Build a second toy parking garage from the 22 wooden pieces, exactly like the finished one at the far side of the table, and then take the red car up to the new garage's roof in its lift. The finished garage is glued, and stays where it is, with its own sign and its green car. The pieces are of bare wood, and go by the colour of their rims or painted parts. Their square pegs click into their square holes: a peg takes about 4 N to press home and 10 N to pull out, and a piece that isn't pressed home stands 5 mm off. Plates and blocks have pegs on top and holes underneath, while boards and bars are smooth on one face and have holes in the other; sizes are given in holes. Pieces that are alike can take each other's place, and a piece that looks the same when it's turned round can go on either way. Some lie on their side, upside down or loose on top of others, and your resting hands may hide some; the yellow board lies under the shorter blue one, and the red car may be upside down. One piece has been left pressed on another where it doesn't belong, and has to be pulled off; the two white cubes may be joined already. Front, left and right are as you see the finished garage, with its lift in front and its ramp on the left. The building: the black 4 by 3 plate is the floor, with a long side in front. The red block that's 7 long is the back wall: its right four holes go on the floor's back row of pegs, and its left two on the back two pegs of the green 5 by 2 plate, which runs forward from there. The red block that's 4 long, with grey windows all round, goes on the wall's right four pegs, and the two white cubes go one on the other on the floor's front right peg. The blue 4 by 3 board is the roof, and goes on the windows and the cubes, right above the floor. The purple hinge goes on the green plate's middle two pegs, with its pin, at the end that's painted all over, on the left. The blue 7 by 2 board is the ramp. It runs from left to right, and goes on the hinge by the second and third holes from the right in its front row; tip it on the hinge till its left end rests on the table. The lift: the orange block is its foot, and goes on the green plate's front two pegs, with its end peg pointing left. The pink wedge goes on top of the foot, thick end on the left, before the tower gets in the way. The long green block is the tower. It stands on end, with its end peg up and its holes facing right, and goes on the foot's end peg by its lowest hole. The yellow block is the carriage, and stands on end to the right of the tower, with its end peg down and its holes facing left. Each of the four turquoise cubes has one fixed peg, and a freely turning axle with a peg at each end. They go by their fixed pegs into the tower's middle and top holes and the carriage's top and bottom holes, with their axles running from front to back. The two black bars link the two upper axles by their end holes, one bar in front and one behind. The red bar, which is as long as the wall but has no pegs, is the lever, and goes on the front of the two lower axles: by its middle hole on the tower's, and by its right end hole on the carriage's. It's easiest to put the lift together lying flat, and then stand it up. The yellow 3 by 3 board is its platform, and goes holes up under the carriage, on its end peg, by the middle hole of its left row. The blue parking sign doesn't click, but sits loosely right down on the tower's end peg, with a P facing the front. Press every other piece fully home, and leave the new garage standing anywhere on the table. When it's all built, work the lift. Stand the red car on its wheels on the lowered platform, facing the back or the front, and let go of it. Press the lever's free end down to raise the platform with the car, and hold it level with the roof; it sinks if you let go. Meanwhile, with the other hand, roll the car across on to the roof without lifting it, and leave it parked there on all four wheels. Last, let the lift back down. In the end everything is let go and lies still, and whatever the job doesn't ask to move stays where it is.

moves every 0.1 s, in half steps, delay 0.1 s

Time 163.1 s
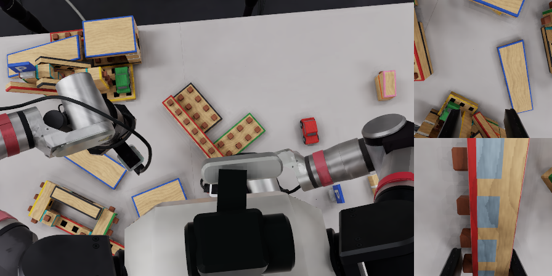C581 R528804263499600500506500600043e582711277 L448766293500600499424500435044e398675263

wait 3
R500494500
R500486500
R496460504498502502490
R493438509496506504490
R482416522489516509490
R475402531482522514490
